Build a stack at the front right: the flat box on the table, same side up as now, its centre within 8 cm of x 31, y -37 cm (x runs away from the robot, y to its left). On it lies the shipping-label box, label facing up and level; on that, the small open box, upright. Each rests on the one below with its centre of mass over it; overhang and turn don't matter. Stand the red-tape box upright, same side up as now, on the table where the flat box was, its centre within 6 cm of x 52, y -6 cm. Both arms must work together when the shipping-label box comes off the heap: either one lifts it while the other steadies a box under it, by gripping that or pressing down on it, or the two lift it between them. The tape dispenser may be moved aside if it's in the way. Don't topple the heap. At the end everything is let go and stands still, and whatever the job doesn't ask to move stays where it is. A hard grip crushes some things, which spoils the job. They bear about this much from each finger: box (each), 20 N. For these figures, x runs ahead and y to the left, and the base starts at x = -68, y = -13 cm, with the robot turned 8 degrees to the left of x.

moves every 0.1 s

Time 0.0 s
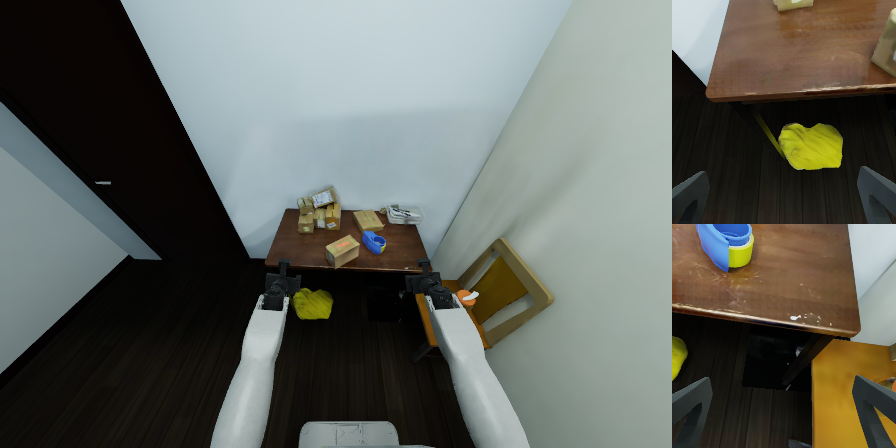C542 R590682367507561579599485503089e584653215 L446681365492561579599515499089e453653213 E500542

R499500500 L505501499501504502500 B500500501
R498497502 L510498498502508503500
R496496502500499501500 L517500495503512505500
R495496501499499501500 L516500494504513507500
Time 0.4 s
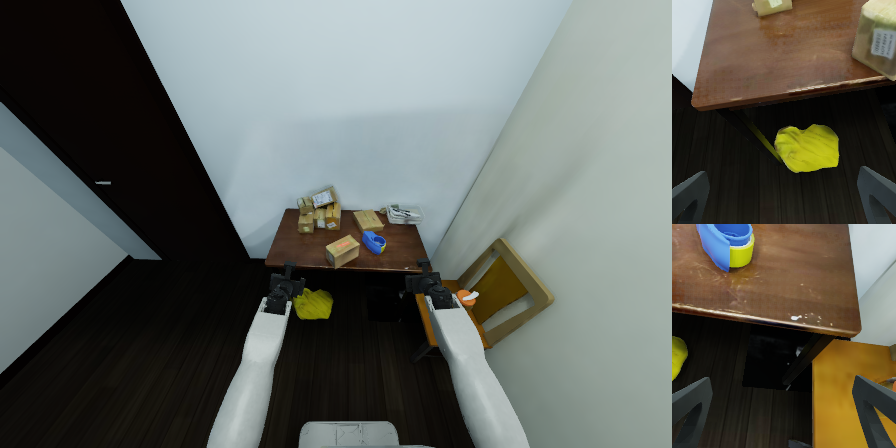C542 R590682367506562578599485504089e584653215 L452683364498559581597520488089e449653211 E500542

R495496501499498501500 L520499494505516509492
R495497501499498501500 L526499492505518508492
R495496501499499501500 L528499492505518508490
R495496501499499501500 L527500491504517509500
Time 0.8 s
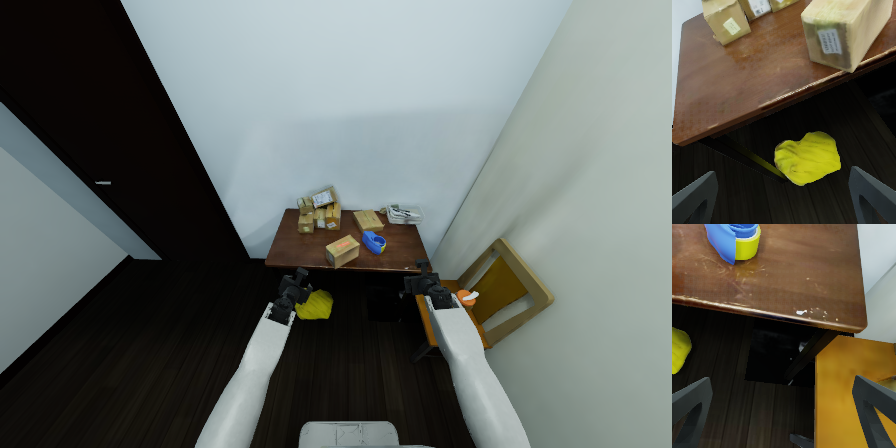C542 R588683366505564577599486506089e584653215 L463684361511554583589531467078e439651208 E500542

R493496500499499502500 L530500491504517509491
R492496500499498502500 L533499491505516508494
R495496501 L521497495504511505500
R494496501499499501500 L522498495503510504492
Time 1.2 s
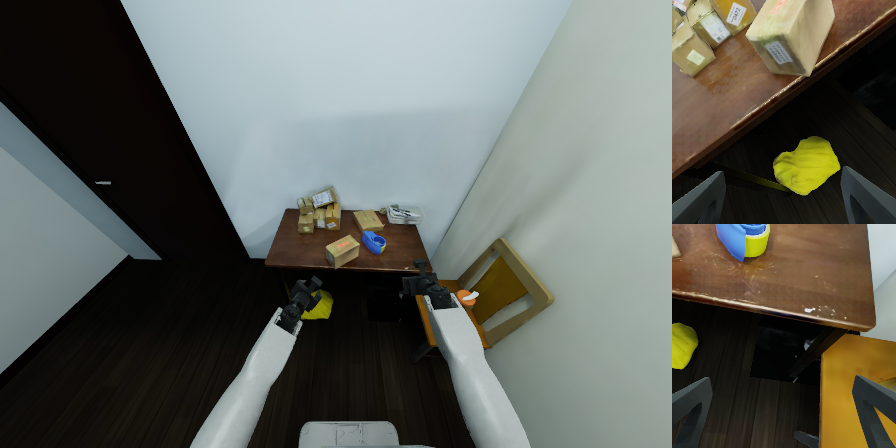C542 R586683365503566576599487508089e584653215 L475686356522553582578540453068e433649208 E500542

R493497500498499501500 L527497494504512505492
R492496500 L528497494504512505495
R490496500498498502500 L529498493503511505489
R488496499497497503500 L530498494504511506489
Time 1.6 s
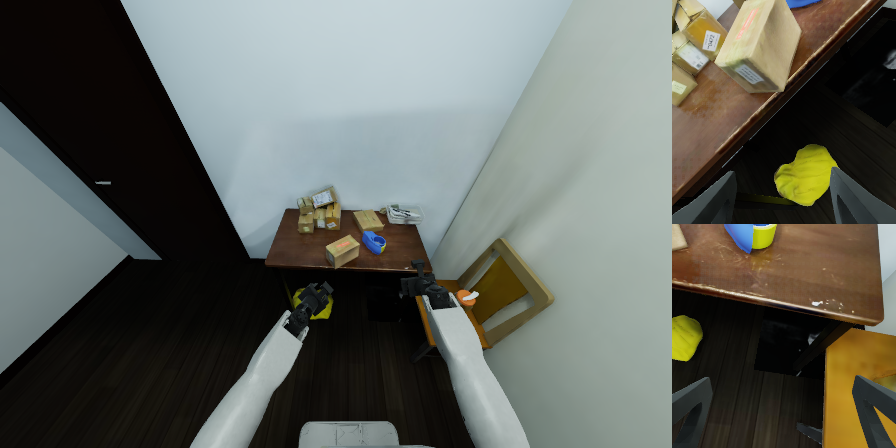C542 R583684363500569573599489510089e585653215 L487687353531551580567548443053e430648209 E500542

R486496498497497503500 L532497494504512505494
R483495498495496503500 L534497493503512505490
R480494498493494504500 L533497493503511505489
R480493499493493504500 L531497495504511505493
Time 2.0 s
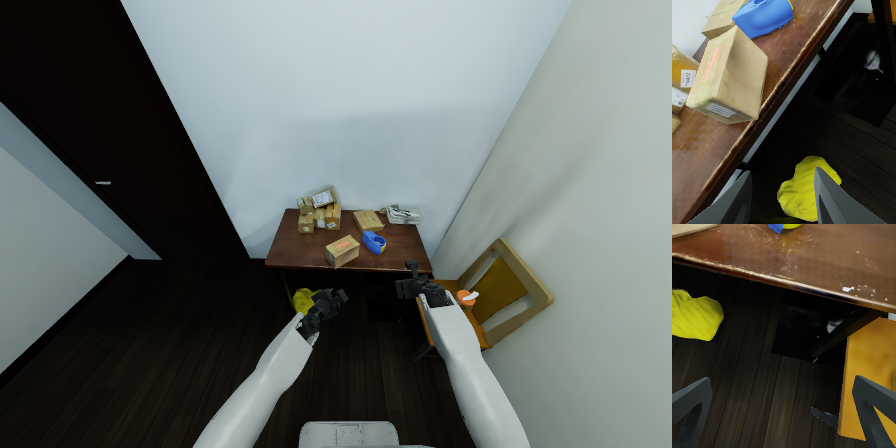C542 R577686360493575566598494517089e586653216 L499688349539551577556553436037e429648211 E500542

R485494496490493504500 L531497494504511504494
R491493500493495503500e603469528 L517498498502507503494
R490495497488492503500e616457541 L518498497502507503500
R496497496489493502500e602458538 L511498499502504503500
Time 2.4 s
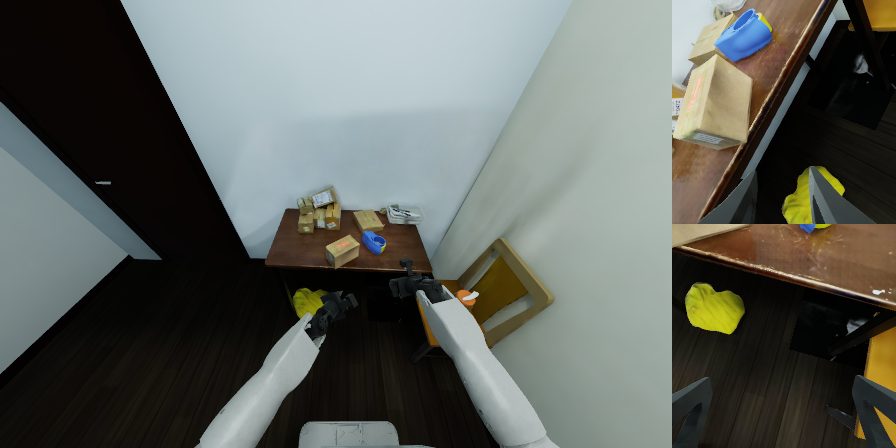C542 R569684361484577561597501524089e602649222 L510688347545551573545558432031e429648215 E500542

R493498493485491504500e605447550 L517497497502506503500
R490499490481488505500e604437559 L519498497502507503500
R495500491483490504500e589441554 L515498497501506502500
R499499492481490504500e581437558 L512496500502505502492
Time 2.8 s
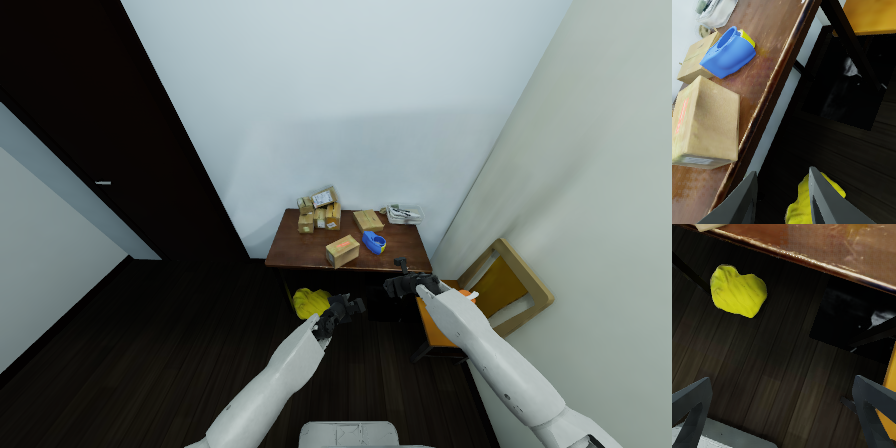C542 R562684358474582550594509533089e621640232 L516689345549551570538560430030e429648217 E500542

R502498493481490504500e572437558 L511496500502504502492
R504495496483491503500e560440555 L513497498502505502500
R509492501488494502500e546449545 L508498499501503501500
R508491504490495502500e535457538 L506498500501503501500
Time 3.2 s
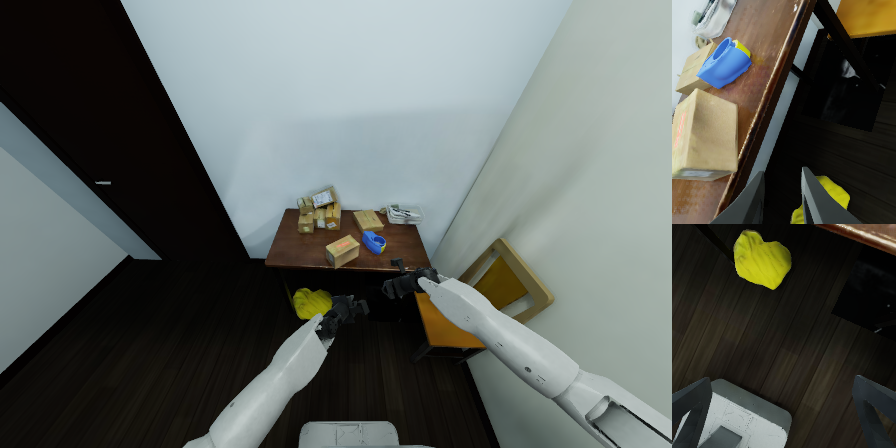C542 R560686354467588534590519539089e635627245 L520689344551551569533562429023e429648219 E500542

R506490506492495502500e525464532 L506498500
R503489508494495502500e517470529 L507497500501503501500
R500487510497497502500 L507497499501503501500
R498488509497497503500 L507497499501503501500
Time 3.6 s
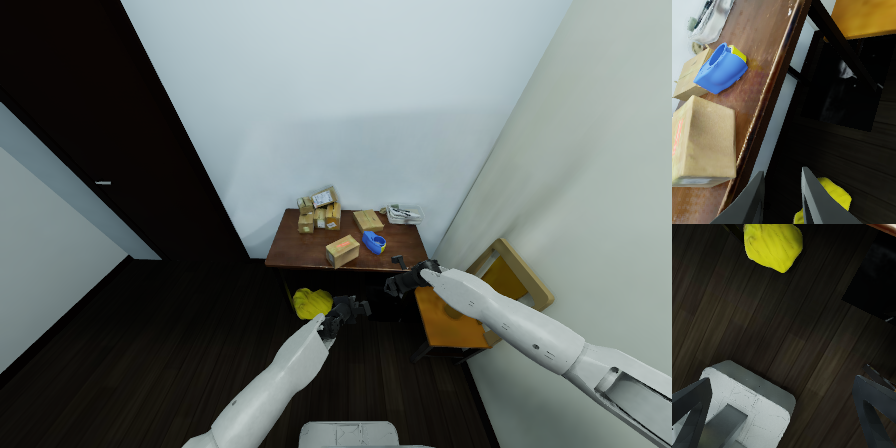C542 R561685355465590525588523542089e641618253 L522689344552552568530563429023e429648220 E500542

R494491505496496503500e507479522 L507497500501503501500
R495497501496497502500e508479519 L505498500
R500489510 L502497501
R502486514503501501500 L501497501
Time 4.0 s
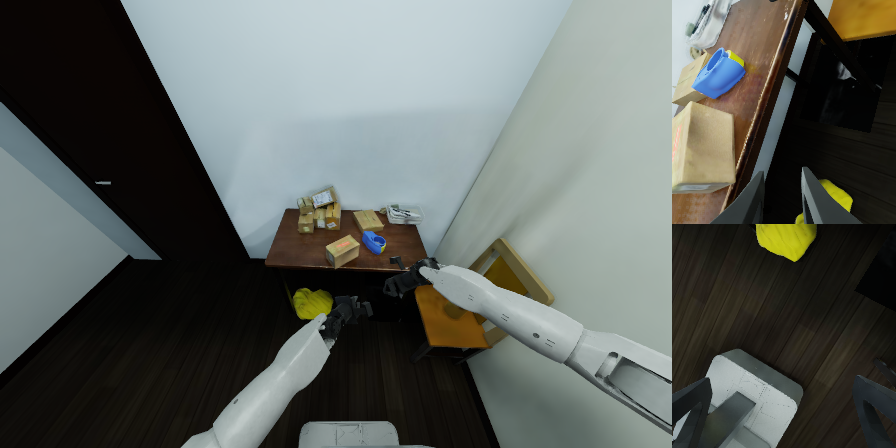C542 R560685354462590518586528544089e643612259 L523689343553552567528564428023e429648220 E500542

R500491508 L500497501
R497496503 L500497501
R497498501 L500498501
R498498501
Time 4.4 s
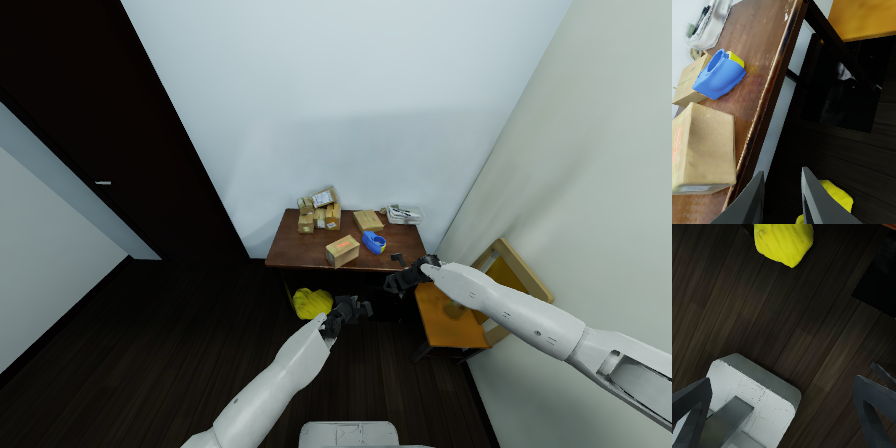C542 R561683356461590520586527544089e643611259 L523689343553552567528564428023e429648221 E500542

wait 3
B505500500
B510501499
B515501499
B518501499
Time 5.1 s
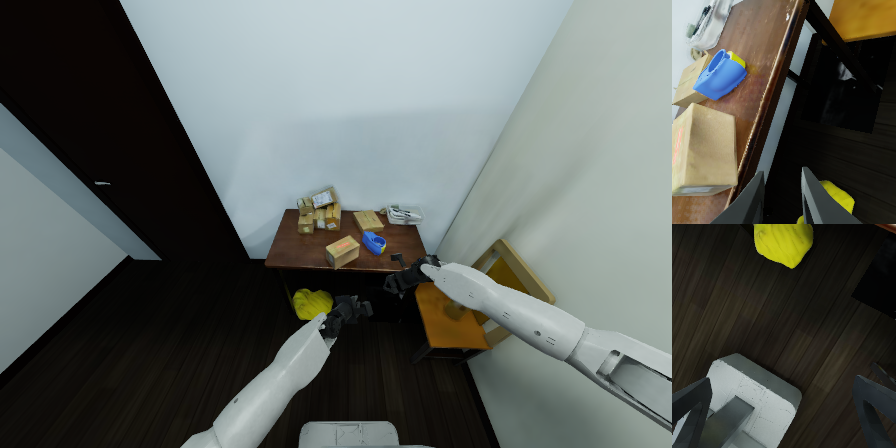C542 R561683356461590520586527544089e643611260 L523689344553552567528564428023e429648221 E500542

B520502499
B520502498
B520502498
B520503499
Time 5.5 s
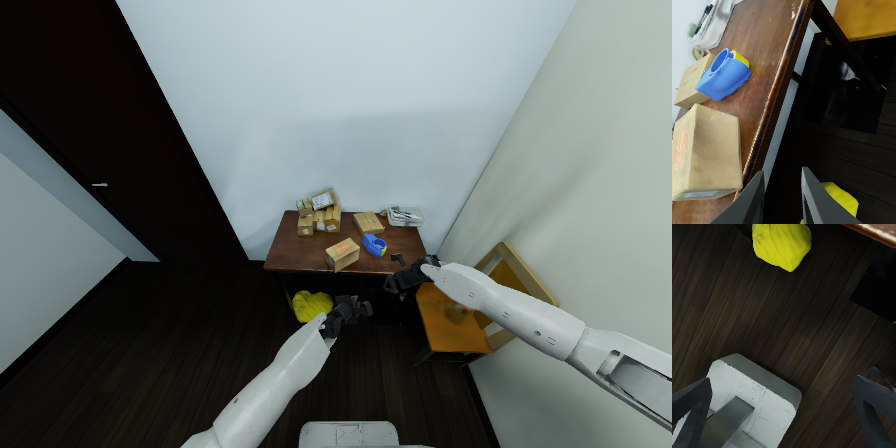C543 R562685354462590520586527542089e643613257 L524691342554552566527564428023e429650221 E500542

B520503499
B520503499
B520503498
B520503498
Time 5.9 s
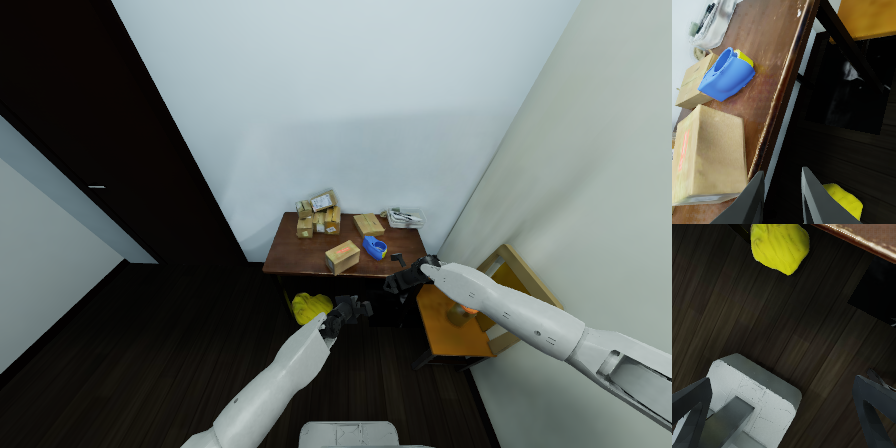C543 R563685351461590520586527543089e645613253 L526691338554552567528564428023e431650216 E500542

B520503498
B520503498
B520503498
B520503499
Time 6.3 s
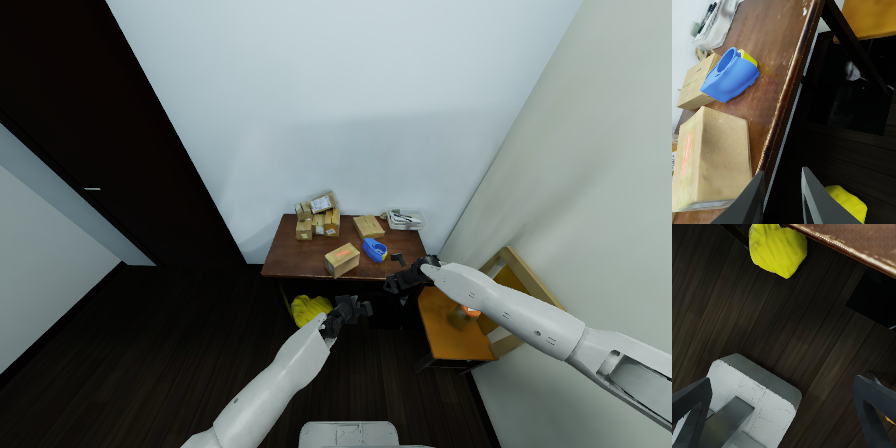C542 R559685352461590520586527543089e641612255 L522690340554552566527564428023e427649218 E500542

B520503499
B520503498
B520503498
B519503498
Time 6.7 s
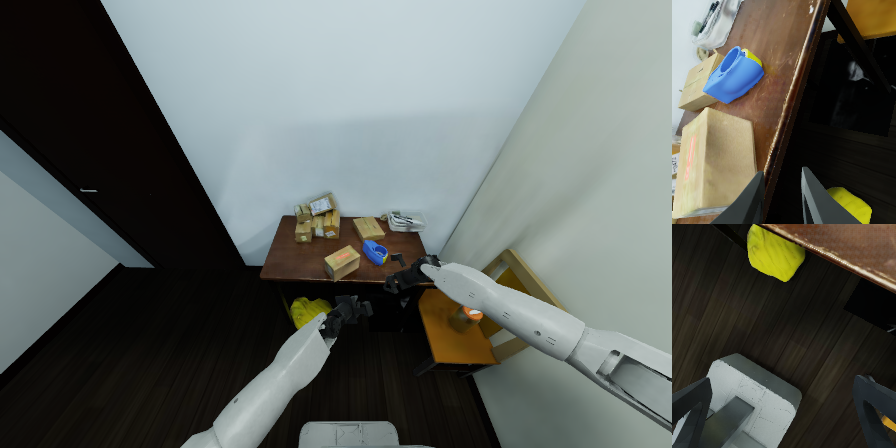C543 R560686353462590520586527542089e641613255 L523691341554552566527564428023e427650220 E500542

B519503499
B519503499
B520503498
B520503498
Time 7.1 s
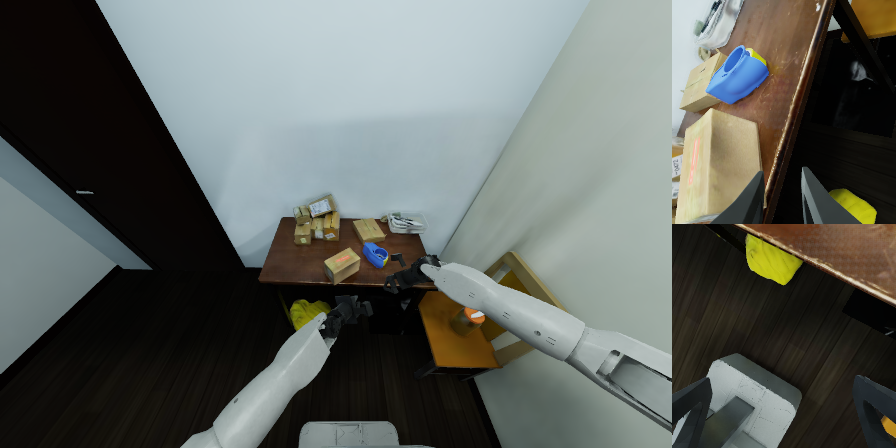C542 R560683354461590520586527543089e642611256 L523688342554552566527564428023e428647220 E500542

B520503498
B520503498
B520503499
B520503499
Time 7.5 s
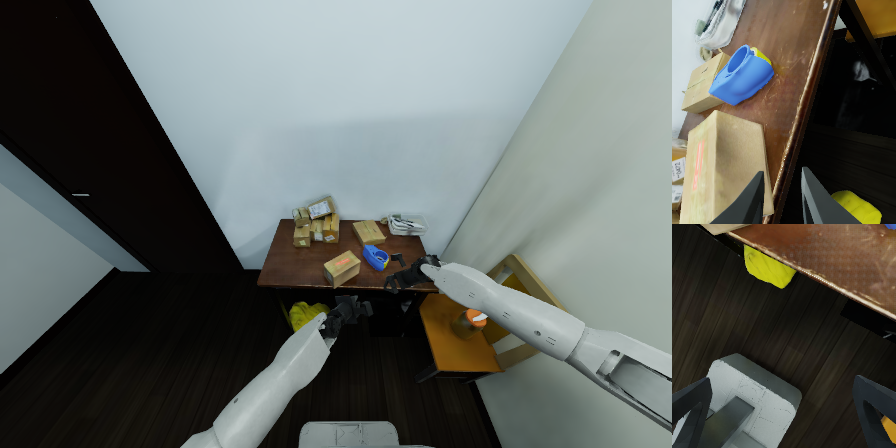C542 R557681356461590520586527543089e640608259 L520686344554552567528564428023e426645221 E500542

B520503498
B520503498
B520503498
B520503498
